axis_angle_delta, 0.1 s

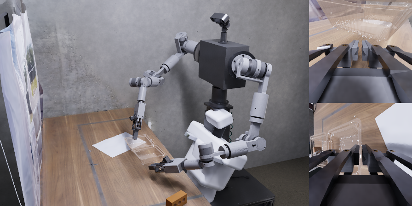R 578 114 114, 33 46 -82, 5 -88 -47, 6. L 554 367 53, 50 -77 -39, -84 -55 0, 8. Camera 1020 1681 923, -32 -88 -34, -94 34 0

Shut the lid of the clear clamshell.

right position: 0.0 0.0 -1.8; rotation: -0.92 0.39 -0.02 0.2; gripper: 0.5
left position: 0.1 0.4 4.0; rotation: 0.80 0.48 0.35 1.9; gripper: 0.9
